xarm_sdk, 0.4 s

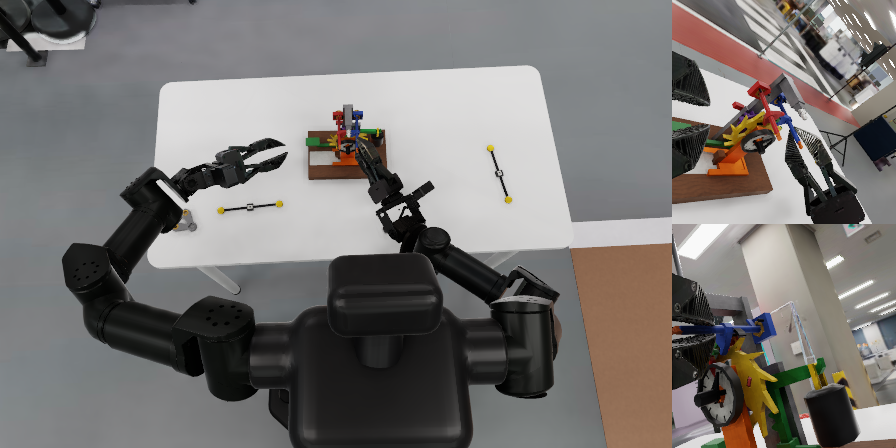R 539 -4 168, 87 47 17, -1 36 -93, 7. L 513 193 187, 46 -83 -31, -78 -21 -59, 17. Camera -24 57 1250, 30 0 -95, -2 -100 -1
right.set_servo_cartesian([539.3, -4.2, 168.3, -79.5, 18.4, -58.5])
right.set_gripper_position(65)
left.set_servo_cartesian([512.7, 192.7, 186.8, -118.2, -48.2, -129.4])
left.set_gripper_position(156)

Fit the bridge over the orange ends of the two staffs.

right.set_servo_cartesian([539.7, -3.2, 165.8, -79.6, 18.4, -58.5])
right.set_gripper_position(156)
left.set_servo_cartesian([512.7, 192.7, 186.8, -118.1, -48.2, -129.4])
left.set_gripper_position(165)
